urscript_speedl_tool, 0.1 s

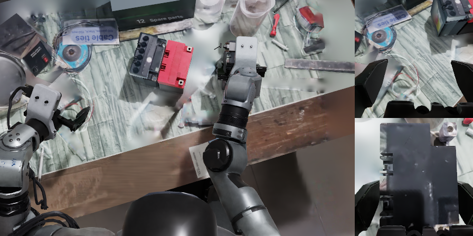R 161 804 274, 6 84 54, 100 -1 -9, 81. L -240 703 157, 34 67 66, 90 -1 -44, 82. Camera 861, 0 99 17, 100 0 0

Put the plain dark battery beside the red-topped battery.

speedl(in_tool([-0.004, -0.003, -0.003, 0.02, -0.04, -0.05]), a=5) # right
rq_move(1) # right
speedl(in_tool([0.000, 0.000, 0.000, 0.00, 0.00, 0.00]), a=5) # left
rq_move(1) # left
